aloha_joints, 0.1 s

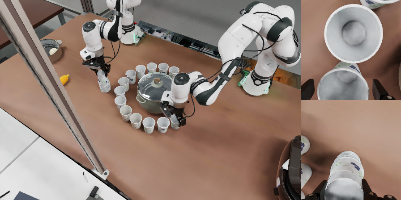R joints 52 13 -34 -125 10 136 -8, 521 -347 137, 0 0 -100, 35 -94 0, 56. L joints -31 29 0 -110 1 139 -2, 534 208 70, -1 1 -100, -50 -87 -1, 89. Camera 1142 422 1090, -51 -33 -80, -53 85 -1
[-0.548, 0.503, -0.005, -1.924, 0.020, 2.418, -0.040, 1.00, 0.914, 0.231, -0.586, -2.187, 0.179, 2.369, -0.141, 0.62]

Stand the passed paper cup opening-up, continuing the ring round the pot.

[-0.548, 0.374, -0.008, -1.916, 0.017, 2.292, -0.040, 1.00, 0.926, 0.184, -0.601, -2.177, 0.139, 2.323, -0.113, 0.18]
